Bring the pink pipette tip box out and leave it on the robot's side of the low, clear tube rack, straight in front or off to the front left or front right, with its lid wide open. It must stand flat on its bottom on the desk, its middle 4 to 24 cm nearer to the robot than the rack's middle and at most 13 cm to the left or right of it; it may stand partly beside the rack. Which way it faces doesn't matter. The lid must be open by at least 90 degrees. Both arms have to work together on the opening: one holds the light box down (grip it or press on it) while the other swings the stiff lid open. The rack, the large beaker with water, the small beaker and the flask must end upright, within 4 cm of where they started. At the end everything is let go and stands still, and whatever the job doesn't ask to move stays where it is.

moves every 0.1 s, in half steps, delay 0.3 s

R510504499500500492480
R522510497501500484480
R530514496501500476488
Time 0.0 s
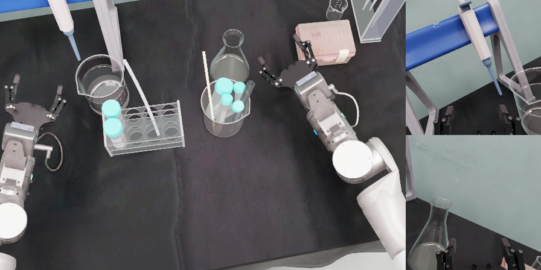C572 R541719368454507589584471546070e604700238 L427720350513502599594532487071e412704204

R532518494502500468500
R532514494502500466500
R528512496502500466500
R526510496504500466500
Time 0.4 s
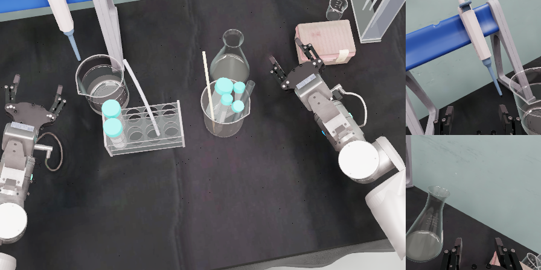C572 R545721368455512589579459545051e608698237 L427720350513502599594532487071e412704204

R524508495504500466500
R524508495502500466500
R522506497502500468500
R522506497504500468500
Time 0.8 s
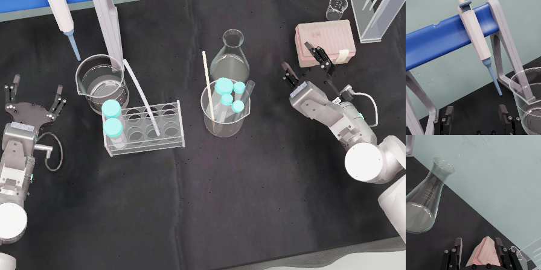C572 R552725367460521589566440544051e613694237 L427720350513502599594532487071e412704204

R522508495504498466500
R522508495502500466500
R522508495502500466500
R520508495502498466500
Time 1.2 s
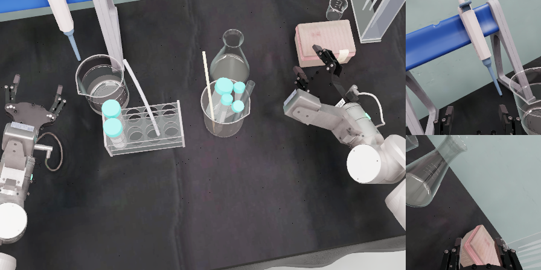C572 R557727366467529590550424543051e617690238 L427720350513502599594532487071e412704204

R524510495502500466500
R524508495502500468500
R524510495502498468500
R524510497502500470500
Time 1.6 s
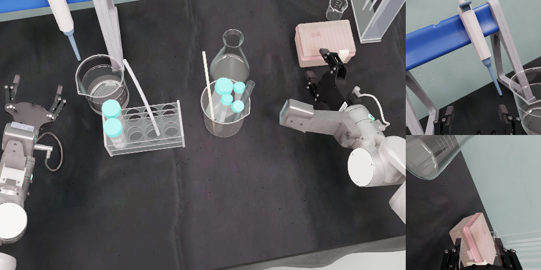C572 R562729366475535590529414541051e620687239 L427720350513502599594532487071e412704204

R520510497501500476500
R514506499501498482500
R512504499501500488500
R512504501501500490500
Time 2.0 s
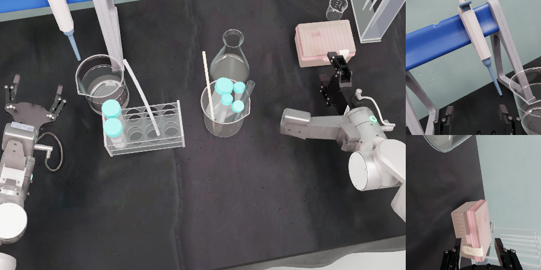C572 R568731365483538591509409540051e622684240 L427720350513502599594532487071e412704204

R512508503501500490500
R514508505501500490500
R514508505501500490500
R508504502500500494500
